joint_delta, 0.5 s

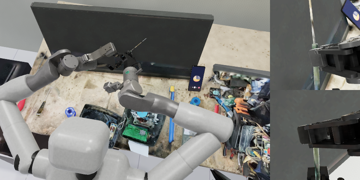R joints 112 41 -88 -120 -33 29 67, 507 -32 404, 91 23 -34, 6 75 66, 6. L joints -91 46 64 -109 -82 56 2, 499 5 369, 61 -64 -46, -79 -54 -30, 30. Camera -110 -185 1237, 47 10 -88, 20 -98 0

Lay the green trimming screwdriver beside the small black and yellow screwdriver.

R500500500500500500500494 L456489550519479477508498
